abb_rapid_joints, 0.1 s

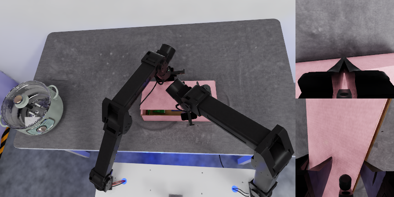R joints 45 107 87 -54 12 124, 319 -34 117, 34 4 -94, -92 -16 -34, 52. L joints -29 138 129 -64 5 -29, 462 34 76, 21 -20 -96, -3 -98 20, 0. Camera -13 2 944, 40 14 -91, 4 -99 -13
T_ROB_R: MoveAbsJ [45.5,107.5,87.4,-53.6,12.1,123.5], vmax, fine, tool0;
T_ROB_R: g_MoveTo 51.5;
T_ROB_L: MoveAbsJ [-29.2,138.5,129.1,-64.3,4.6,-29.2], vmax, fine, tool0;
T_ROB_L: g_MoveTo 0.0;

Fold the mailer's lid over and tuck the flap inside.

T_ROB_R: MoveAbsJ [46.2,106.4,83.5,-48.8,13.1,124.0], vmax, fine, tool0;
T_ROB_R: g_MoveTo 50.4;
T_ROB_L: MoveAbsJ [-29.2,139.2,129.9,-65.7,5.9,-29.1], vmax, fine, tool0;
